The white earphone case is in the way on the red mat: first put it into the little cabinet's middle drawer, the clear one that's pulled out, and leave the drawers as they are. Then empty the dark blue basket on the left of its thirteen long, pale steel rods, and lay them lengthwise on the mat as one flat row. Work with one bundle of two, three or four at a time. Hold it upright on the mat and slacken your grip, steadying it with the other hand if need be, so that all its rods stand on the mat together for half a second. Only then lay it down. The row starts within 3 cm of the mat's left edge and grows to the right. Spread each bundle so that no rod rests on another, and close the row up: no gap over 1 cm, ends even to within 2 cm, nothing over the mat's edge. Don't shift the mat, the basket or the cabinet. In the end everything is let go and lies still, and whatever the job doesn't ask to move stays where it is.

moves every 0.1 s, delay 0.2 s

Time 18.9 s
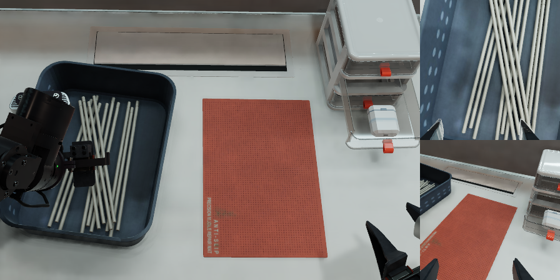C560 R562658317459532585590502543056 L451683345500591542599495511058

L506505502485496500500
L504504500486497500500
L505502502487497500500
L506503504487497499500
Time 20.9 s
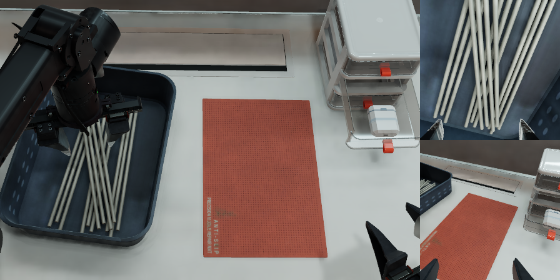C560 R562659317459532585590503543056 L460688356501600497597500523058

hold
hold
L499509506500500500481
L499518513500499500481
L499528518500499500489
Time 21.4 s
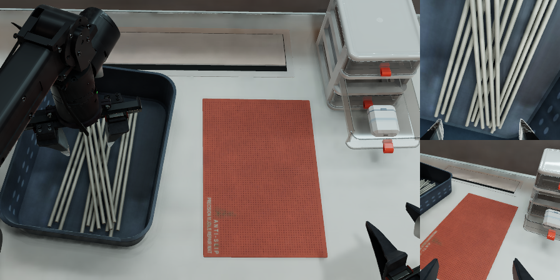C560 R562659317459532585590503543056 L460688356500600497597500523055

L499531516
L500527514
L500521511
L500519507
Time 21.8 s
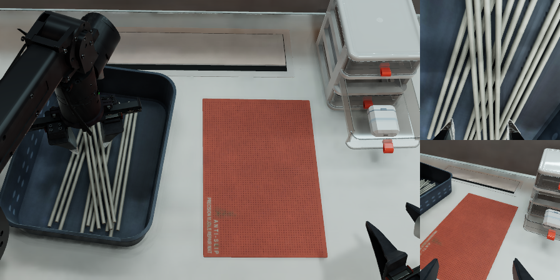C560 R562659317459532585590503543056 L459696361500600497597501525040

L500516504
L500515502
L500513502
L500512502
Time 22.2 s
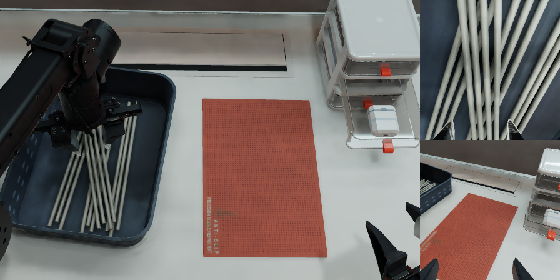C560 R562659317459532585590503543056 L459702362500600497597500525040

L500511502
L500512502
L500510502
L499508502
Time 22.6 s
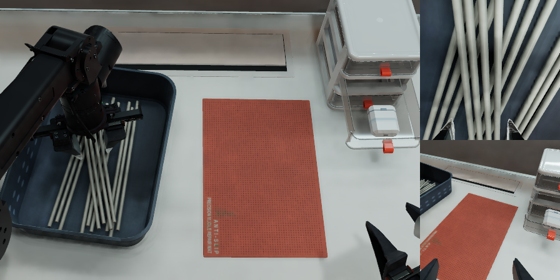C560 R562659317459532585590503543056 L459705362500600497597500525040

L499506501
L500505501
L500505501
L500505501
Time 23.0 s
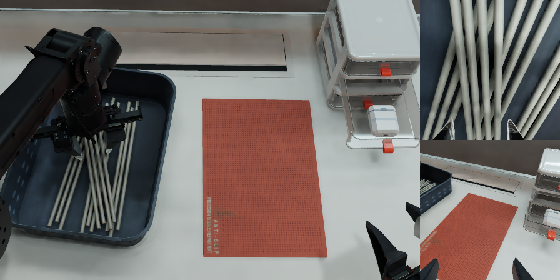C560 R562659317459532585590503543056 L459706363500600498597500525040

L500503501
hold
hold
hold
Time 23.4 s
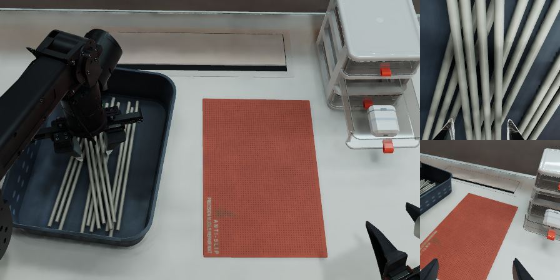C560 R562659317459532585590503543056 L459707363500600497597500524040

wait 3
L500502500
L500504500
L500505499
L500506499
L500506499
L500506499
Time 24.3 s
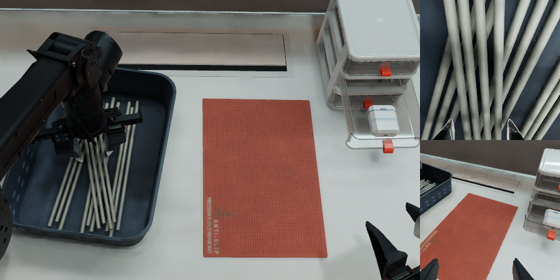C560 R562659317459532585590503543056 L459708363500600497597500524040

L500506499
L500505500
L500506500
L500508500
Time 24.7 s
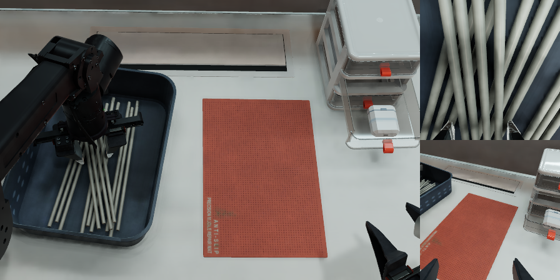C560 R562659317459532585590503543056 L459710363500600497597500524040

L500500500
hold
hold
hold
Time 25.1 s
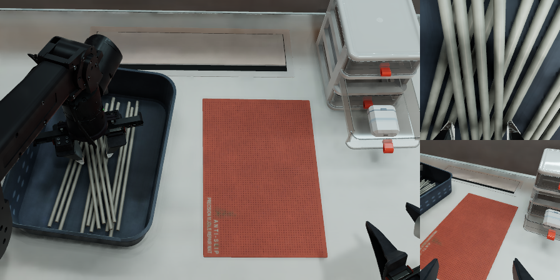C560 R562659317459532585590503543056 L459710363501600497597500524040

hold
hold
L500500500500500500460
L500500500500500500460
L499500499500500500473
